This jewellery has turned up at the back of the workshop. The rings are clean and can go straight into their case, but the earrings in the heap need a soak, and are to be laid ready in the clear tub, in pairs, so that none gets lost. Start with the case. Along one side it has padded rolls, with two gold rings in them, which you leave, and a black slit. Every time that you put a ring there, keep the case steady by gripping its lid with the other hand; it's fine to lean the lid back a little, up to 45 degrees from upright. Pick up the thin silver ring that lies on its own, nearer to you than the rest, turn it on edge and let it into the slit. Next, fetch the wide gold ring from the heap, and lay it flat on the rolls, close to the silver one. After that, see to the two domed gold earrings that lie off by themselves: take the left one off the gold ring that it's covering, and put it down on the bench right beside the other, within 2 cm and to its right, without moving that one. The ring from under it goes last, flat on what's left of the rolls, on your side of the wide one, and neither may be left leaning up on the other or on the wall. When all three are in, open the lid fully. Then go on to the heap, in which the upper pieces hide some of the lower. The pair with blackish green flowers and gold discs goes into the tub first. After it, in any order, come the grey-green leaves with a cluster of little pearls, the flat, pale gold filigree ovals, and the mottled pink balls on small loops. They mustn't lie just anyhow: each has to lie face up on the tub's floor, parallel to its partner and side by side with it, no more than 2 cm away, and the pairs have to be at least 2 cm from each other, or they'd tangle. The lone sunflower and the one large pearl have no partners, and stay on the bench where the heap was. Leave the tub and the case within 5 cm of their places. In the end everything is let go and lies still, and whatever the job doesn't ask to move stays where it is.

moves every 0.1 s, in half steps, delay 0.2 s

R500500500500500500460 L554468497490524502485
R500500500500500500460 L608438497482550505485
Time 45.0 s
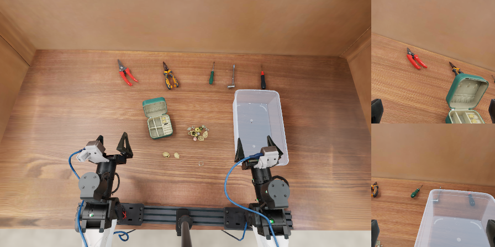C569 R558669306492502600600496508085 L440675310503510599595469500091

R500500500500500500460 L648408495472566509476
R500500500500500500460 L656388494471568513483
R500500500500500500467 L664420494459568522476
R500500500500500500486 L666444496453566528484
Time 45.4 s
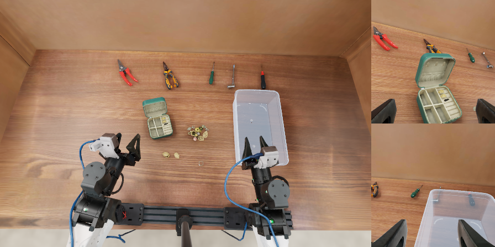C569 R558669306492502600600496508021 L464669308537536586592471473060

L666480492450562538487
L666500486448558543494
L655528474448554549493
L647548469448550553500
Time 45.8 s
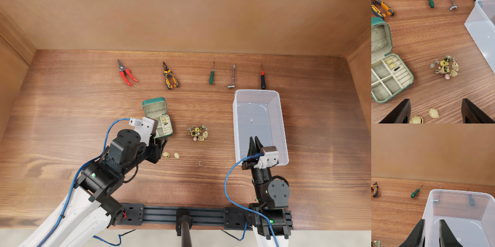C569 R558669306492502600600496508014 L488672305546572552586478454044

L628566462454546552494
L618584458458542552500
L592598463468534544494
L577606472476526533495
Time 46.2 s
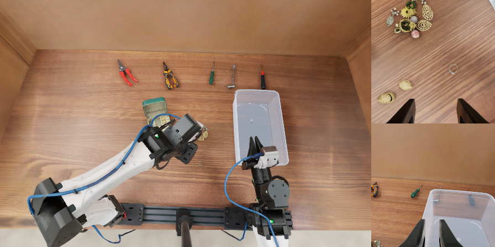C569 R558669306492502600600496508014 L509691295518598509577492436035

L549586486487516517500
L534564494492510506500
L526534503
L520526503
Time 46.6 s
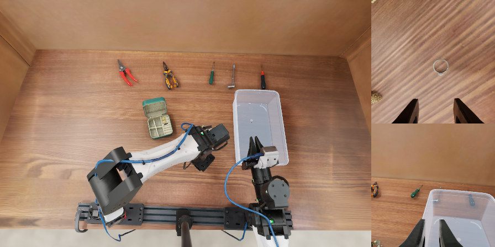C569 R558669306492502600600496508014 L514707292504600498573496431032

L514516499
L508512496
L506508496
L508508496
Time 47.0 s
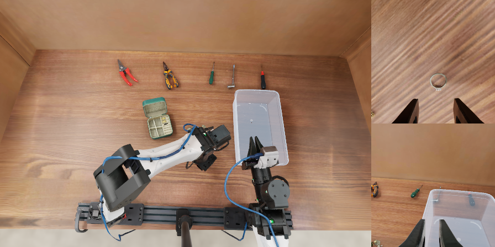C569 R558669306492502600600496508014 L515709293505600499572495431032

L506506496
L506502496
L504500498
hold
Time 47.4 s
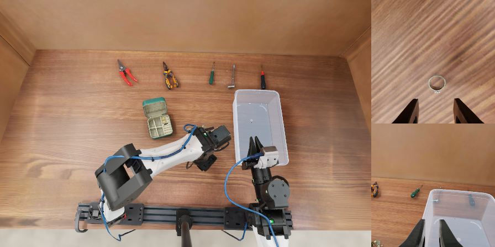C569 R558669306492502600600496508014 L516710292506600498571494430032

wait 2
L504512504
L508524506
L506530506500500504500
L502530502
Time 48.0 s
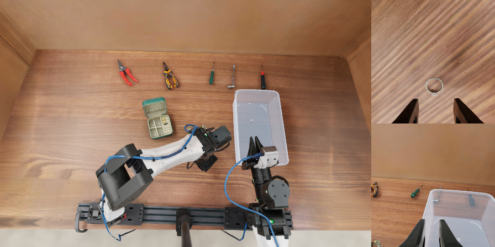C569 R558669306492502600600496508014 L517712293507600498571494430032

L502524502
L502518504500498502500
L496514502
L496512502
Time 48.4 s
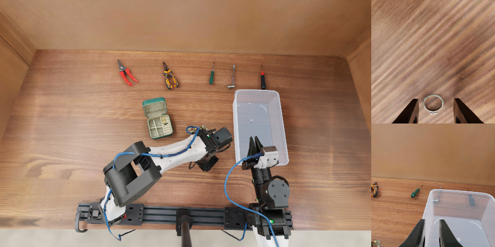C569 R558669306492502600600496508014 L518717293505600497571494430032

L496506502
L496506502
L496506502
L496506502
L496506502
L496506502
L496506502
L496506502
L496506502500498502495
L496506502500498502495
L498506502500498502494
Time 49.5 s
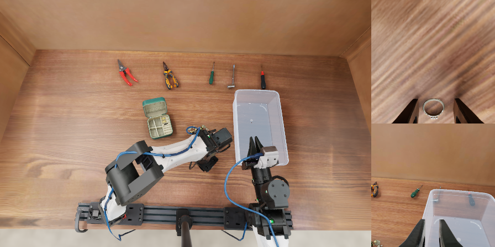C569 R558669306492502600600496508014 L518717293504600497571495430030

L498504502500498502494
L498504500498498502494
L498504500498498502494
L500504498498498500494
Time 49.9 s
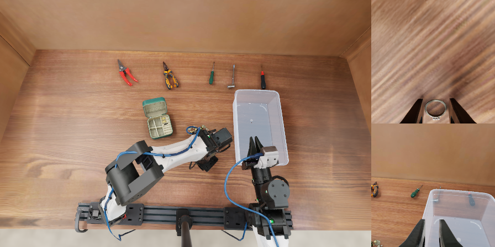C569 R558669306492502600600496508014 L518717293504600498571496430021

L500504498498498500494
L498504500
L498504500
L498504500
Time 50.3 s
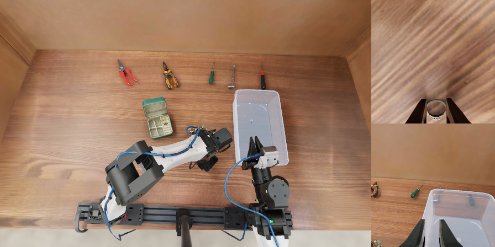C569 R558669306492502600600496508014 L518717293504600498571495430018

L498504500498500502507
L498504500
hold
L498504500
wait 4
L500486502500500498500
L502468502504500494500
R482486503494494540500 L483446525492458496500
R464474506486488581500 L466426550480418497500
R444470511475484611500 L467408570474384495500
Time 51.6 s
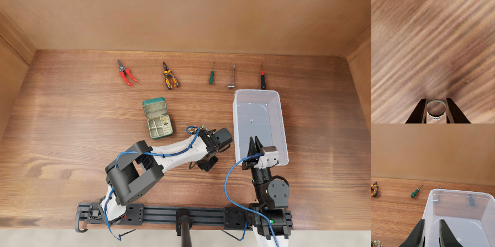C569 R557670306491503600600498509013 L516717292502600495572495431018

R434450511472486628500 L478402581476368493500
R422462510460488632500 L481412563472366497500
R412484508446490631500 L482422549468366502500
R404512501436492615500 L488436539468376504500
